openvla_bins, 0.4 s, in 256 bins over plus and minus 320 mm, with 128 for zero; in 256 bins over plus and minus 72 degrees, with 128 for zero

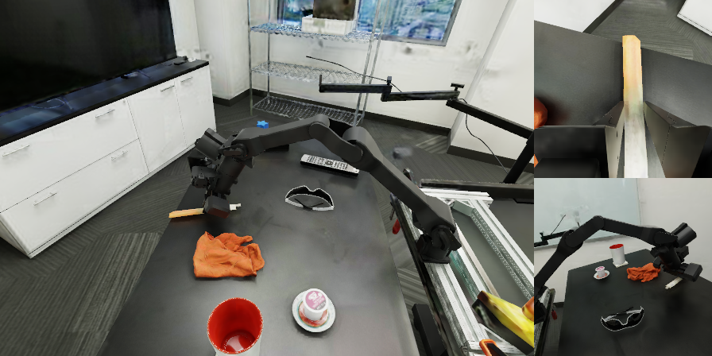R -174 84 802, -53 73 44, -17 -60 79, 19. Camera 581, 0 -79 -61

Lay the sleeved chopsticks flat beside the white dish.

128 123 124 128 128 128 40
